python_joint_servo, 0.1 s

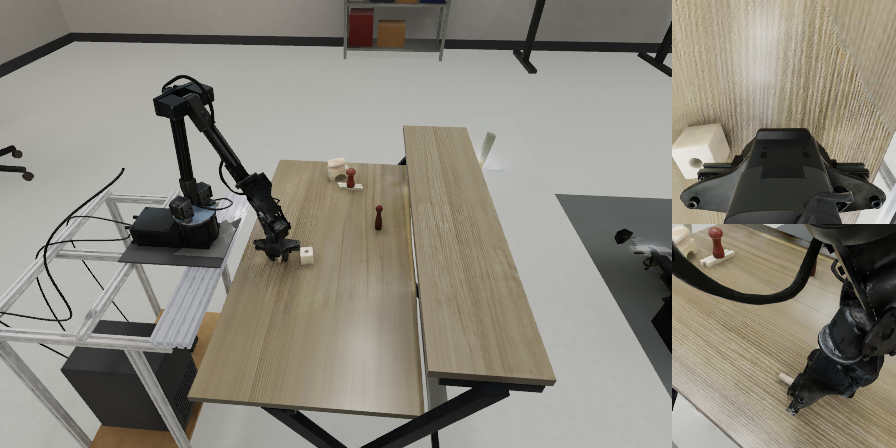R joints -24 4 47 17 44 49, 206 -57 16, -1 21 -98, -100 -5 0, 20. Camera 399 -737 671, -7 77 -63, 100 8 -1
arm.servo_j([-0.420, 0.075, 0.825, 0.299, 0.774, 0.861])
arm.gripper.move(0.020)

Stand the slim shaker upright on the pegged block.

arm.servo_j([-0.366, -0.054, 0.774, 0.239, 0.937, 0.975])
arm.gripper.move(0.023)
